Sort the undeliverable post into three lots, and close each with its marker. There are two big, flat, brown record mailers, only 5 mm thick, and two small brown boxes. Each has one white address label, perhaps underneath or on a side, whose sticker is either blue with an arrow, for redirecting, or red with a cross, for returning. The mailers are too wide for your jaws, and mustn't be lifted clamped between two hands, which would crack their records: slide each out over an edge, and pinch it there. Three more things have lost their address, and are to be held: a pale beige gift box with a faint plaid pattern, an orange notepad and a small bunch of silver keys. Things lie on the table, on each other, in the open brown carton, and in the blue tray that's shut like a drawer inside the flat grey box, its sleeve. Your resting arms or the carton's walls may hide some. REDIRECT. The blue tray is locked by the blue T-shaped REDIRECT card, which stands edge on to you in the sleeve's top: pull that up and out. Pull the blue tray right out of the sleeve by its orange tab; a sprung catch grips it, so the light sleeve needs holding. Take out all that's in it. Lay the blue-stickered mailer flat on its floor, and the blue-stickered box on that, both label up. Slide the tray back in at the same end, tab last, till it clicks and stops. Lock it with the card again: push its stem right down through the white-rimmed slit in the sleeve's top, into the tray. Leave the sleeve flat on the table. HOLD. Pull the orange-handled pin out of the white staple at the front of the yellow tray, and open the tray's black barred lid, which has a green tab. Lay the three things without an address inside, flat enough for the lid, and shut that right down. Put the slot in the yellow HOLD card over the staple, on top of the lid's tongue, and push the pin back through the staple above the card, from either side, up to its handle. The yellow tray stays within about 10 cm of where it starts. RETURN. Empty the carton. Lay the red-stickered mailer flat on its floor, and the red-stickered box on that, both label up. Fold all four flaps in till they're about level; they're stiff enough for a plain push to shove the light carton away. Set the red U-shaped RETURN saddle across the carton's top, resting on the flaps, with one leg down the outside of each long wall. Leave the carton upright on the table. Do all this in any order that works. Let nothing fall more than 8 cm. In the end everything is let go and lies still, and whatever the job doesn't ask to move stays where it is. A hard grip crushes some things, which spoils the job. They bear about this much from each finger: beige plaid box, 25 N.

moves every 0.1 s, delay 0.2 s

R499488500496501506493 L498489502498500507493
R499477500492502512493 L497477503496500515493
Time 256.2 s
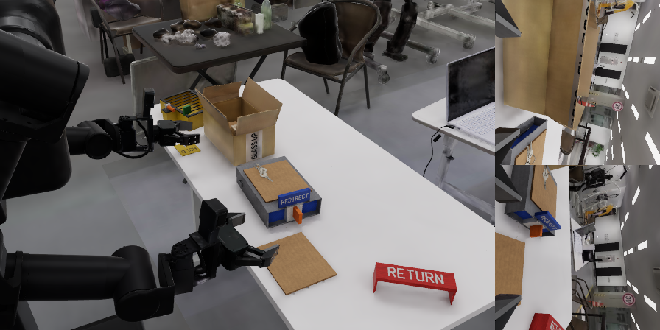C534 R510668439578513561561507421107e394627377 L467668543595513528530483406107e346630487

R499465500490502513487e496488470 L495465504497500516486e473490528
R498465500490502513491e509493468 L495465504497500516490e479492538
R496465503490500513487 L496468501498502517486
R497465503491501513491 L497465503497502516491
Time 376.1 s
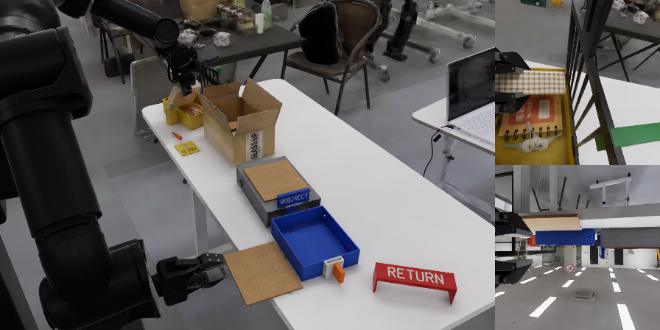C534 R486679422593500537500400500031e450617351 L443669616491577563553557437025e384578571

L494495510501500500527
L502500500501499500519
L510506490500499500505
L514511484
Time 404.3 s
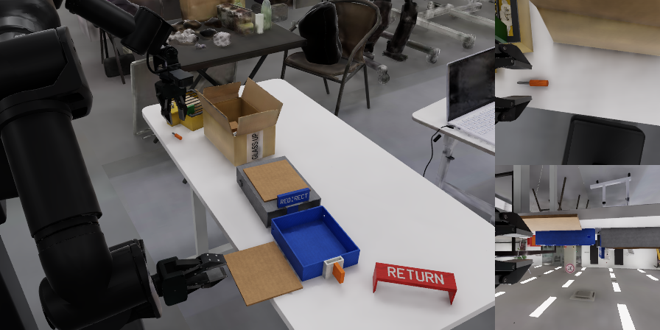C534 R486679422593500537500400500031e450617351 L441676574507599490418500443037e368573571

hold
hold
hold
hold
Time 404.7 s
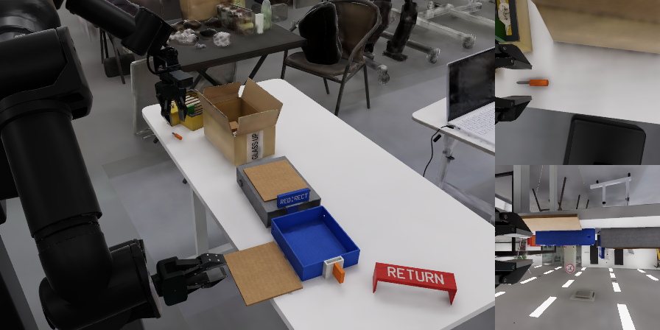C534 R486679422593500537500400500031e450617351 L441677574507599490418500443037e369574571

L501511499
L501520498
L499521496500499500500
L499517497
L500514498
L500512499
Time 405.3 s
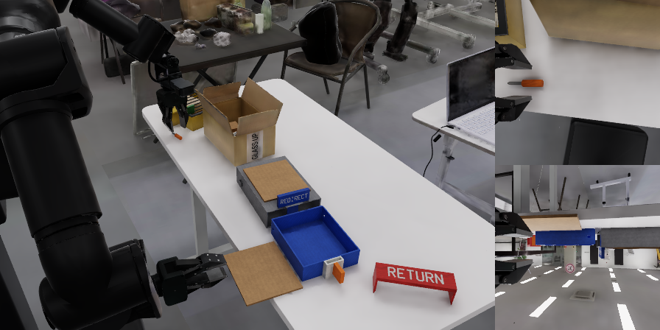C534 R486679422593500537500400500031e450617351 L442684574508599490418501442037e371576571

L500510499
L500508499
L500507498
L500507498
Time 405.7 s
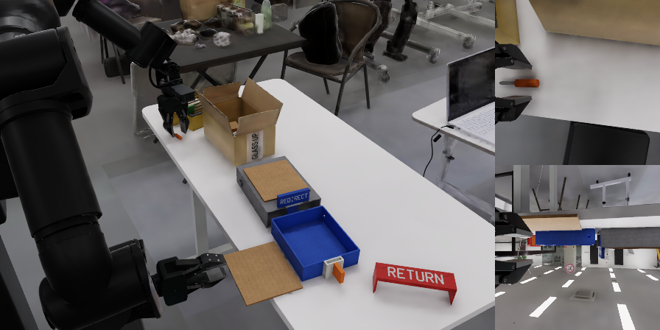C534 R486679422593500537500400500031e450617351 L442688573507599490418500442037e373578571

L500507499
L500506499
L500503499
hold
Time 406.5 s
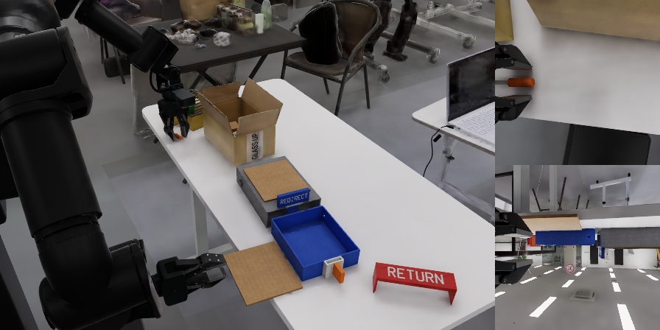C534 R486679422593500537500400500031e450617351 L442691573507599490418500442033e375579570

L500500500500500500488
L500500500500500500488
L500500500500500500488
L499500500500500500490
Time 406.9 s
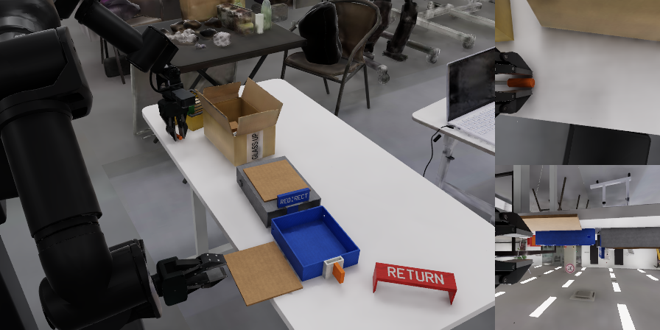C534 R486679422593500537500400500031e450617351 L442690573507599490418500442018e375579570

L499500500500500500492
L499501500500500500493
L500501500500500500495
L499500500500500500495
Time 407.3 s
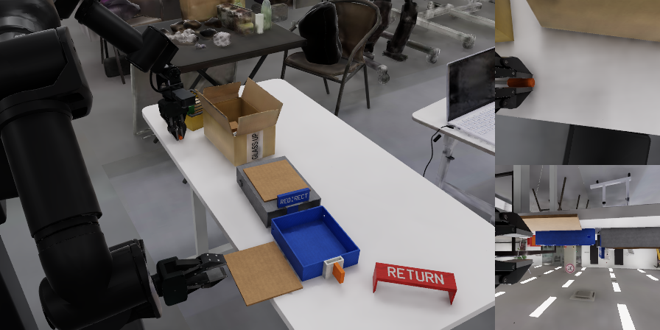C534 R486679422593500537500400500031e450617351 L442690573508599490418501442012e375579570

L499500500500500500504
hold
hold
hold
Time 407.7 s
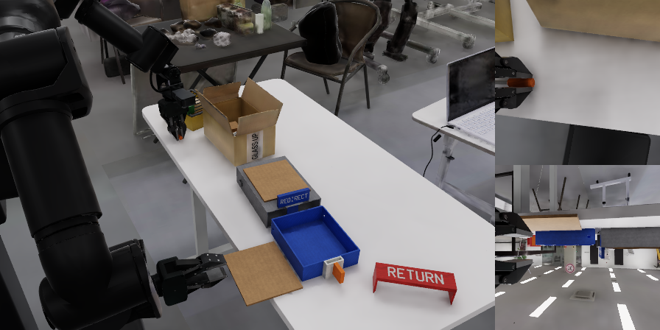C534 R486679422593500537500400500031e450617351 L442690573508599490418501442012e375579570

L500490500
L500479500
L503461505
L505449508501499499500
L507451518502496499500
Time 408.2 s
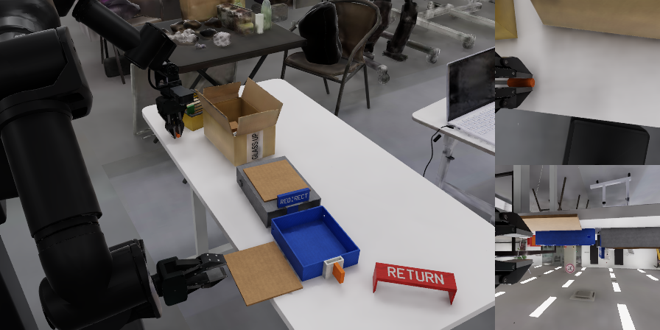C534 R486679422593500537500400500031e450617351 L440684572505599489418498443012e371577571

L507459526502495499500
L506478530502494499500
L505493528503495500500
L503500522502496500500
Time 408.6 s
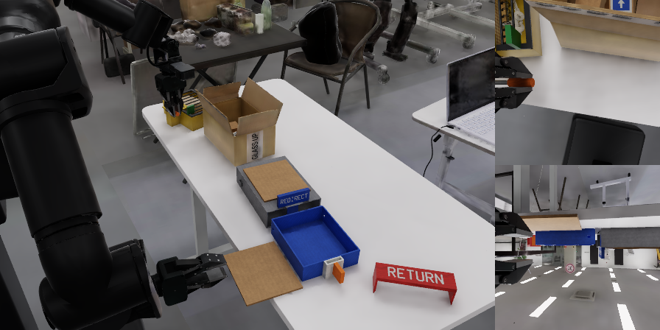C534 R486679422593500537500400500031e450617351 L441669580506599491422499438012e367572571

L504500516501497500500
L503500512
L503503506
L502505502
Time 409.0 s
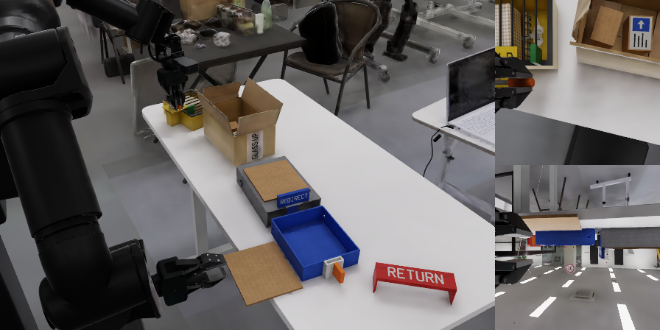C534 R486679422593500537500400500031e450617351 L441670587505600494424500434012e368572571

L502506501
L502506500
L502506501
L501506500
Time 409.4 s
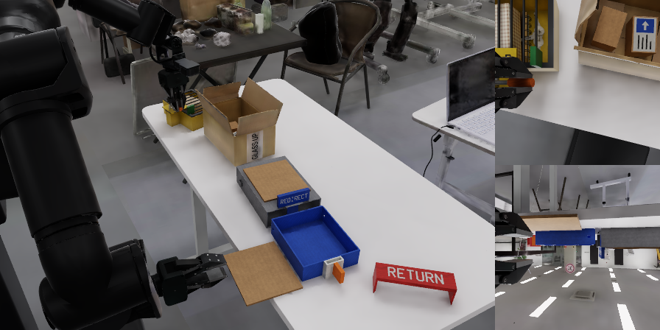C534 R486679422593500537500400500031e450617351 L442672588506600494425500434012e370573571

L501503500
hold
L502499501
L502499501
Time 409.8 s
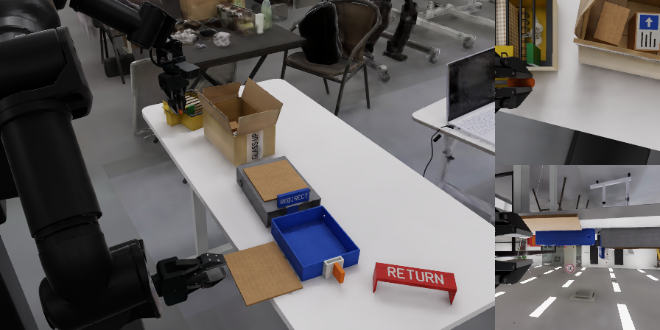C534 R486679422593500537500400500031e450617351 L441675588505600493425500434012e370573571

L502499501
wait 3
L501500502500499500509
L502500504
L501500504
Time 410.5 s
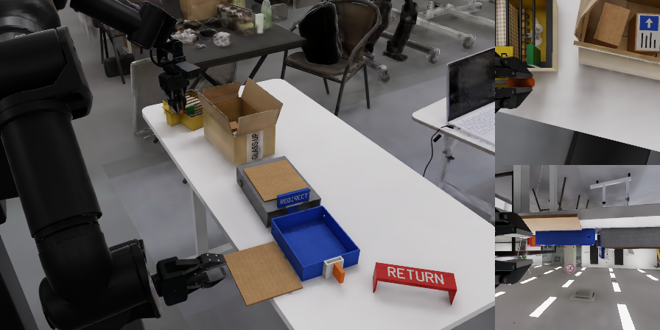C534 R486679422593500537500400500031e450617351 L442675588505600493425500434012e371574571

L500500502
L499500502
L497500504
L496501505
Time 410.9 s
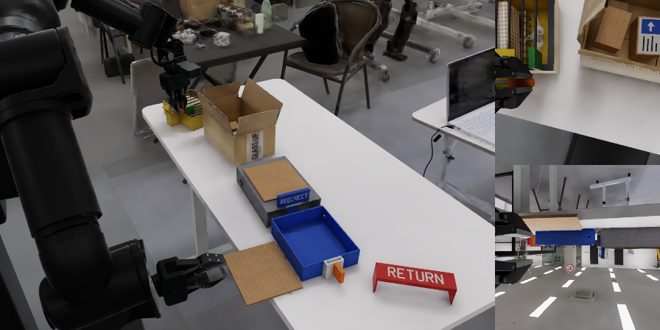C534 R486679422593500537500400500031e450617351 L442675589506600493425500434012e371574571

L495501506
L493501506
L492501508
L492501510
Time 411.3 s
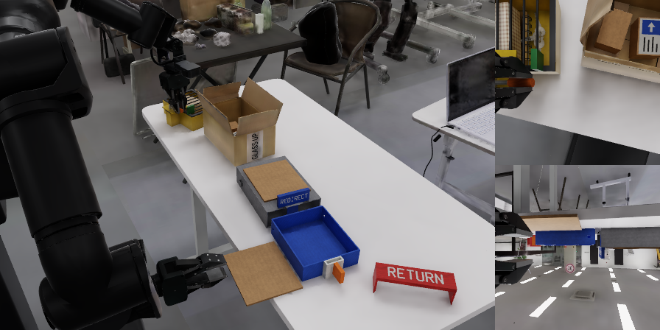C534 R486679422593500537500400500031e450617351 L442675590506600493425500434012e371574571

L492501510
L493501508
L493501508
L493501508
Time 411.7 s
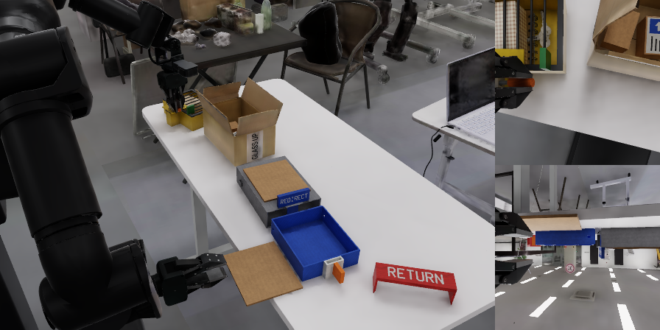C534 R486679422593500537500400500031e450617351 L439675592506600493425500434012e370573571

L493501508
L495501506
L497501503
L498501502
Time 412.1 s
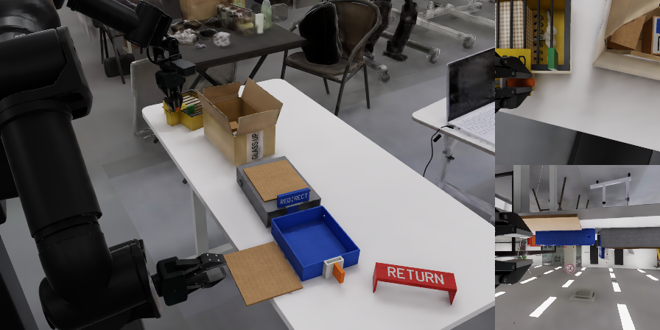C534 R486679422593500537500400500031e450617351 L438675594506600493425500434012e369573571

L498501502
L498500502
L498500502
L498500502
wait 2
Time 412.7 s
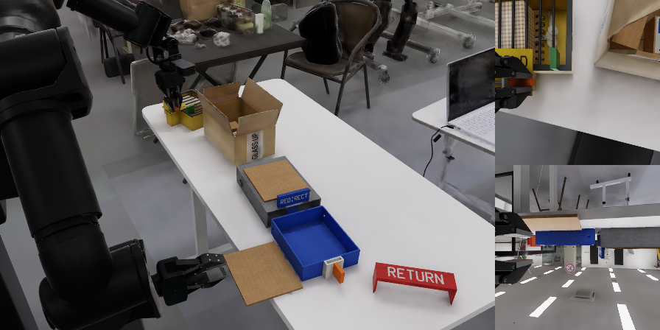C534 R486679422593500537500400500031e450617351 L437675595506600493425500434012e369573571

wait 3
L500500500500500500514
L500500500500500500512
L500501499500500500509
hold
hold
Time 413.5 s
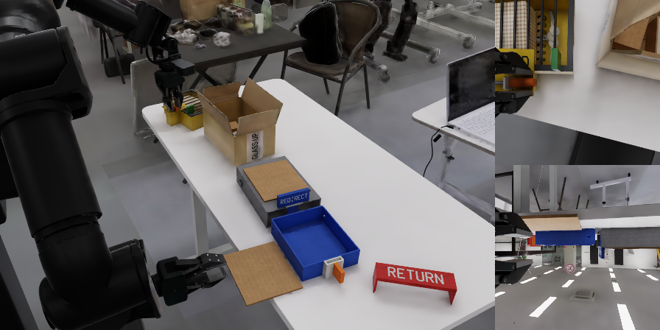C534 R486679422593500537500400500031e449617352 L437675595506600494425500434023e368573571

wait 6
R502515500 L500490500
R505530500 L500479500
R505526501 L502480502
R507518502e485509505 L505475501
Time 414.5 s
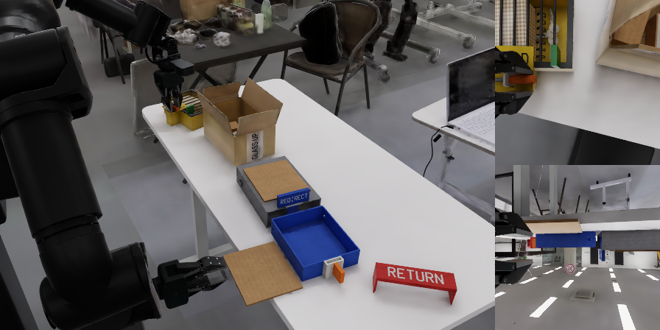C534 R487685421593500537500400500031e448618353 L436673594504600493425499434023e367572571

R509516504e484509504 L503469498
R505513499 L505474500
R506505501 L505479500
R508501503 L503479499
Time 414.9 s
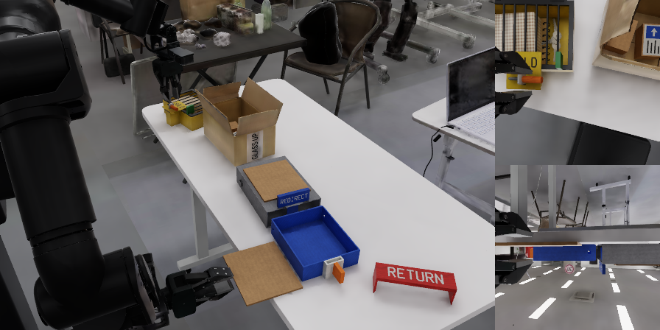C534 R490691422593500537500400500031e445622356 L437663594505600493425499434023e364570571

R509500504e494501499 L504479499
R508500504e492502499 L504482499
R505501500 L503486500
R503501500 L502490501
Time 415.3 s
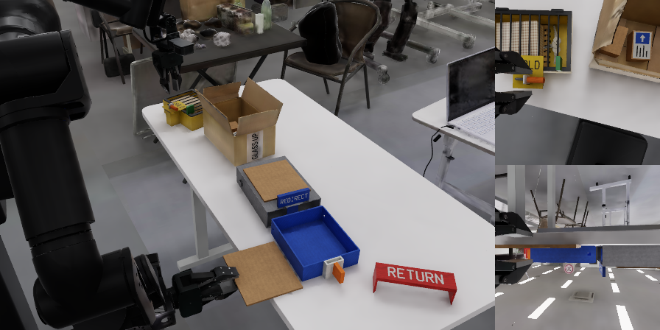C534 R493691424593500537500400500031e444622357 L438657592505600493425499434023e362568571

R504500502 L501495502
R506500503 L501497502
R508500503e496501500 L501498502
R508500503e495501500 L501498502
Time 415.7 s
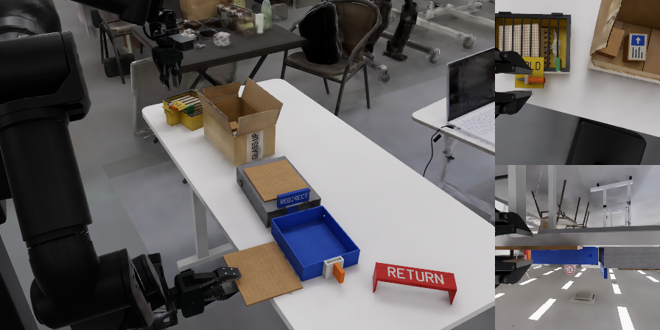C534 R494691424593500537500400500031e443623357 L438655592505600493425499434023e361568571

R507501501 L501498502
R504500502 L501498501
R502500501500500500470
R501500501500500500470
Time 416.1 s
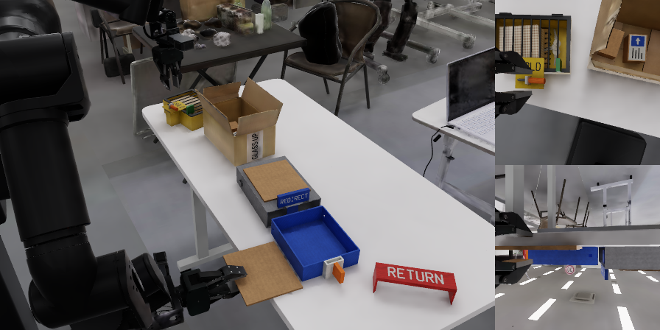C534 R497691425593500537500400500031e443623357 L438655592505600493425500434023e361568571

R501500501500500500482
hold
hold
hold
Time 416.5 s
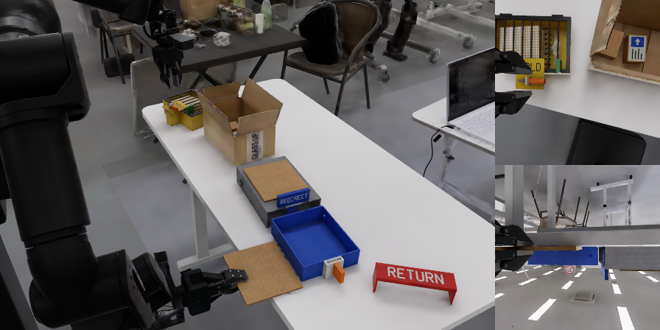C534 R497691425593500537500400500005e443623357 L438654592505600494425500434023e362567571

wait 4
R500494500 L511490496501502501511
R500489500 L521481492503503502511
R500487500 L527478490503504500508
R499483499 L530485489503505501519
R499478499 L533491488504506502518
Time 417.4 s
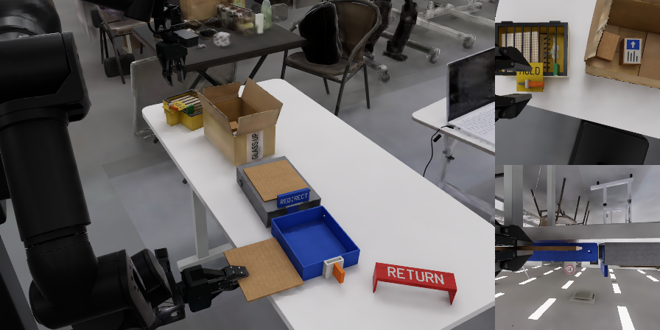C534 R497688426593500537500400500005e444621355 L444649590503600496423500436033e366567571

R499476500 L536493485504507503512
R506475504495499499496 L535496487504506503518
R512474507490497497496 L536499487505506503515
R515472509489496495496 L535501486505506503511
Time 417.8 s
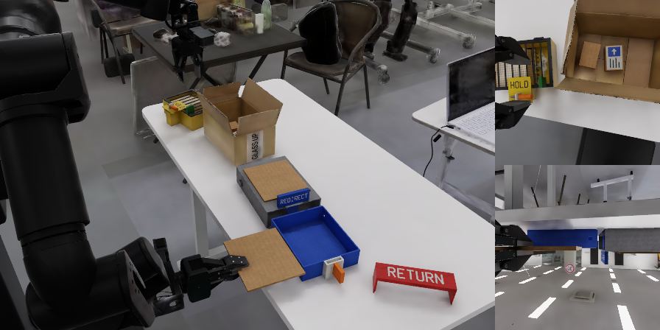C534 R498679426593501537500400504005e446618352 L457645586499600502418501442054e377568572

R509484506494497497496e507495497 L522501490502503502500
R509483507494497497496e508494498 L521504491502503502511
R512479506490497497496 L527507491504505503511
R515473508489497495496 L533507486504507503508
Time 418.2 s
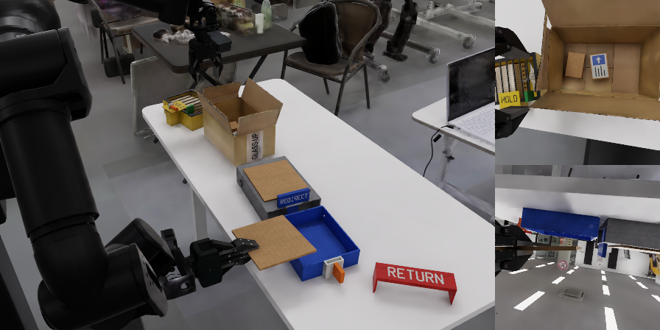C534 R503671428591501541494402517005e452614350 L467646583496600508416501446067e391569571

R516474510488496495496 L527516489503505503500
R518475512487495495496 L523525491503503502500
R517478511490496495496 L515527492502502502500
R513485508491496495496e517490505 L511530493501502502500
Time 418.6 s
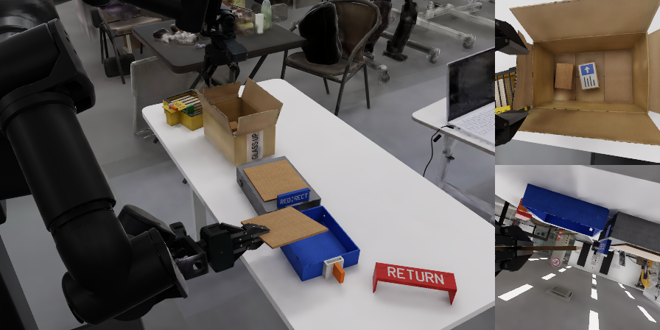C534 R510661432589503545487407534005e460610351 L480651579495599513412501453074e402571567

R509491507489496495496e514491505 L511534495501502502500
R509495503487497495496 L510538493501503502500
R510495505485495494496 L505525494
R510495507483494493496 L500511497
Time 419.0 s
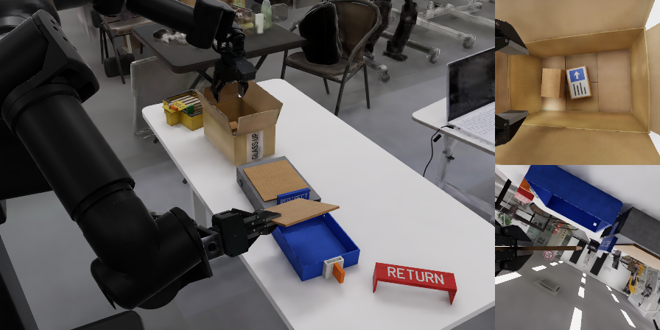C534 R515656434587505548479414547005e469605354 L485662577494599516411501455074e410576564

R511497506482494492496e518486508 L499503499
R511499504482494492496 L500502499
R512499504482495492496 L500502498
R512499506482495493496 L500501498
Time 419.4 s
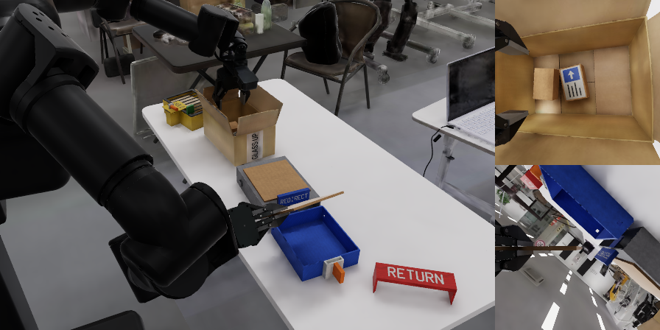C534 R519655437584509554467430564005e477599358 L485665576493599516410500456074e412578562

R512499506482494493496e500486488 L500501498
R513498505483495492496e497487483 L499501499
R515499500483497492496
R511499504483495493496
